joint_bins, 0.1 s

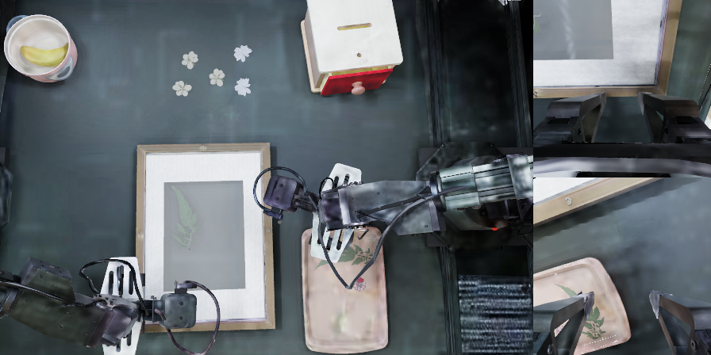R joints 7 -5 40 0 55 25, -39 -194 59, -1 -1 -100, 95 -31 0, 57. L joints -27 14 21 -1 53 -28, -176 137 39, -1 -1 -100, -100 -1 1, 37. Camera -79 -55 810, 14 -4 -99, -1 -100 4

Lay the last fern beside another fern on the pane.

134 127 130 128 127 129 237 128 128 128 128 128 128 150
